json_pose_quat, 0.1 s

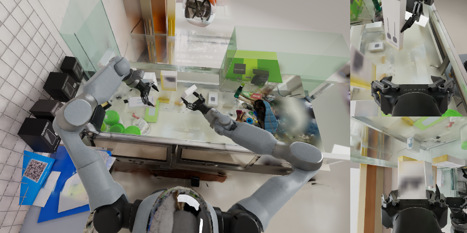R 633 -9 141, 69 69 -22, -71 71 0, 71. L 599 167 122, -1 -55 -83, -99 13 -7, 101. Camera 43 18 1038, 44 3 -90, 9 -100 1
{"right": {"position": [0.633, -0.009, 0.141], "rotation": [0.578, -0.298, 0.721, 0.240], "gripper": 0.071}, "left": {"position": [0.599, 0.167, 0.122], "rotation": [0.192, 0.626, -0.725, 0.215], "gripper": 0.101}}

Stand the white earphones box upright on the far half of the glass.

{"right": {"position": [0.652, -0.020, 0.143], "rotation": [0.577, -0.266, 0.741, 0.217], "gripper": 0.065}, "left": {"position": [0.602, 0.181, 0.113], "rotation": [0.191, 0.643, -0.711, 0.210], "gripper": 0.102}}
